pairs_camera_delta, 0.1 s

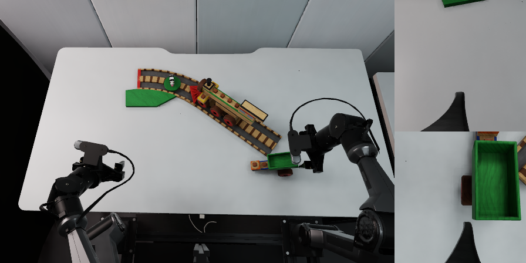R 330 75 833, -14 38 91, -2 -92 38, 66. L -269 94 802, 11 -23 97, 98 18 -7, 74. Camera 954, 0 -37 -93

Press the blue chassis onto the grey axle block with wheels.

R: position x=-3 y=+5 z=+14 rotation rx=+0.7 ry=-0.7 rz=-0.3 grip=+1 | L: position x=+0 y=+0 z=+0 grip=+1
